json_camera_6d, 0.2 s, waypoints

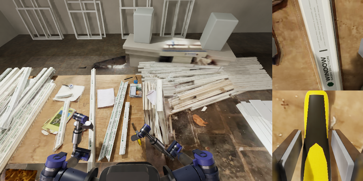R 17 493 1210, -8 42 90, 93 -28 22, 31. L -499 416 1190, 1 65 76, 100 -1 -1, 90. Camera 1301, 0 -65 -76
{"right": {"position": [0.017, 0.493, 1.210], "rotation": [-0.348, -0.862, 0.368, 0.934, -0.285, 0.215], "gripper": 0.031}, "left": {"position": [-0.499, 0.416, 1.190], "rotation": [-0.006, -0.759, 0.651, 1.000, -0.013, -0.006], "gripper": 0.090}}

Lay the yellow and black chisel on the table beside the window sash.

{"right": {"position": [0.017, 0.446, 1.263], "rotation": [-0.297, -0.875, 0.382, 0.953, -0.248, 0.171], "gripper": 0.020}, "left": {"position": [-0.497, 0.416, 1.190], "rotation": [-0.006, -0.760, 0.650, 1.000, -0.013, -0.007], "gripper": 0.090}}
